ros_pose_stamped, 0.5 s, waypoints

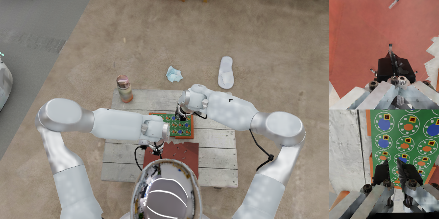R 563 -24 395, 17 26 -95, -98 -8 -19, 12. L 386 40 365, 0 -9 -100, 99 -17 2, 2. Camera -29 -4 1602, 46 3 -89, 5 -100 -1
right_pose: {position: {x: 0.5628, y: -0.0241, z: 0.3949}, orientation: {x: -0.733, y: 0.661, z: 0.026, w: 0.156}}
right_gripper: {position: 0.0118}
left_pose: {position: {x: 0.3865, y: 0.0400, z: 0.3651}, orientation: {x: 0.763, y: 0.644, z: -0.028, w: 0.037}}
left_gripper: {position: 0.0016}

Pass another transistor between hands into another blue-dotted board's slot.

right_pose: {position: {x: 0.5390, y: -0.0223, z: 0.4054}, orientation: {x: -0.679, y: 0.700, z: 0.057, w: 0.214}}
right_gripper: {position: 0.0131}
left_pose: {position: {x: 0.4221, y: 0.0358, z: 0.3833}, orientation: {x: 0.622, y: 0.779, z: -0.041, w: 0.070}}
left_gripper: {position: 0.0000}
